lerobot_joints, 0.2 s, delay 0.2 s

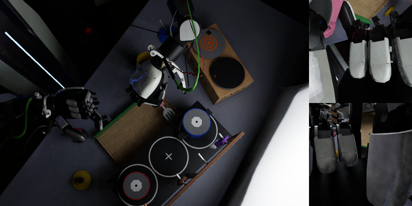R joints -67 -74 31 -156 -68 -59, 337 -82 172, 91 -36 -21, -29 -91 30, 33, tips 45 100 69, 47 42 74, 22 74 7, 36 73 -8, 46 74 -26. L joints 27 -64 80 103 -66 20, 401 121 74, -28 6 -96, -23 -97 0, 14, tips 47 -88 63, 46 -47 67, 24 -71 8, 36 -69 -6, 50 -67 -21. Camera 542 -80 833, -16 23 -96, 82 58 0
{"right_j1.pos": -67.4, "right_j2.pos": -74.3, "right_j3.pos": 31.0, "right_j4.pos": -156.2, "right_j5.pos": -68.5, "right_j6.pos": -58.6, "right_grip.pos": 34, "right_thumb_x.pos": 44.8, "right_thumb_y.pos": 99.6, "right_thumb_z.pos": 68.8, "right_index_x.pos": 47.1, "right_index_y.pos": 42.2, "right_index_z.pos": 74.4, "right_middle_x.pos": 22.2, "right_middle_y.pos": 74.5, "right_middle_z.pos": 7.1, "right_ring_x.pos": 35.8, "right_ring_y.pos": 73.3, "right_ring_z.pos": -8.1, "right_little_x.pos": 45.6, "right_little_y.pos": 73.8, "right_little_z.pos": -25.6, "left_j1.pos": 27.0, "left_j2.pos": -64.1, "left_j3.pos": 79.6, "left_j4.pos": 103.4, "left_j5.pos": -65.5, "left_j6.pos": 20.2, "left_grip.pos": 14, "left_thumb_x.pos": 46.8, "left_thumb_y.pos": -88.3, "left_thumb_z.pos": 63.5, "left_index_x.pos": 46.2, "left_index_y.pos": -47.3, "left_index_z.pos": 66.8, "left_middle_x.pos": 23.8, "left_middle_y.pos": -70.9, "left_middle_z.pos": 7.8, "left_ring_x.pos": 36.4, "left_ring_y.pos": -69.4, "left_ring_z.pos": -6.1, "left_little_x.pos": 49.8, "left_little_y.pos": -66.7, "left_little_z.pos": -20.9}

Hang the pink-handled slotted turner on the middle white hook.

{"right_j1.pos": -69.2, "right_j2.pos": -78.5, "right_j3.pos": 34.6, "right_j4.pos": -156.2, "right_j5.pos": -68.5, "right_j6.pos": -65.2, "right_grip.pos": 31, "right_thumb_x.pos": 44.8, "right_thumb_y.pos": 100.1, "right_thumb_z.pos": 68.9, "right_index_x.pos": 47.1, "right_index_y.pos": 41.7, "right_index_z.pos": 74.5, "right_middle_x.pos": 22.2, "right_middle_y.pos": 74.5, "right_middle_z.pos": 7.1, "right_ring_x.pos": 35.8, "right_ring_y.pos": 73.3, "right_ring_z.pos": -8.1, "right_little_x.pos": 45.6, "right_little_y.pos": 73.8, "right_little_z.pos": -25.6, "left_j1.pos": 24.8, "left_j2.pos": -64.9, "left_j3.pos": 80.9, "left_j4.pos": 101.6, "left_j5.pos": -71.0, "left_j6.pos": 15.2, "left_grip.pos": 0, "left_thumb_x.pos": 46.8, "left_thumb_y.pos": -88.3, "left_thumb_z.pos": 63.5, "left_index_x.pos": 46.2, "left_index_y.pos": -47.2, "left_index_z.pos": 66.8, "left_middle_x.pos": 23.8, "left_middle_y.pos": -70.9, "left_middle_z.pos": 7.8, "left_ring_x.pos": 36.4, "left_ring_y.pos": -69.4, "left_ring_z.pos": -6.1, "left_little_x.pos": 49.8, "left_little_y.pos": -66.7, "left_little_z.pos": -20.9}
